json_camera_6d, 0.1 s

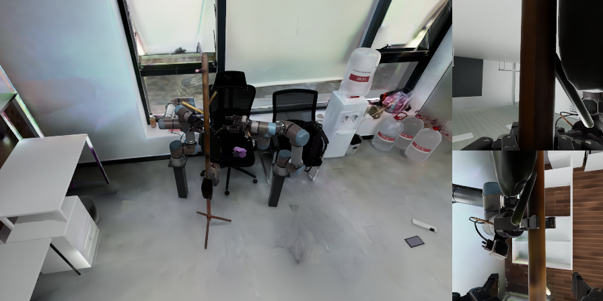R -12 -179 1575, -98 -15 9, -17 67 -72, 87. L -113 -127 1621, 71 51 -48, 70 -48 53, 37. Camera 2319, 2 -73 -69
{"right": {"position": [-0.012, -0.179, 1.575], "rotation": [-0.049, 0.728, 0.684, -0.174, 0.668, -0.724], "gripper": 0.087}, "left": {"position": [-0.113, -0.127, 1.621], "rotation": [-0.042, 0.713, 0.700, 0.702, -0.478, 0.528], "gripper": 0.037}}

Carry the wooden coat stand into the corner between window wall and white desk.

{"right": {"position": [-0.012, -0.180, 1.575], "rotation": [-0.050, 0.729, 0.683, -0.174, 0.667, -0.724], "gripper": 0.087}, "left": {"position": [-0.144, -0.116, 1.602], "rotation": [-0.042, 0.718, 0.695, 0.751, -0.436, 0.496], "gripper": 0.000}}
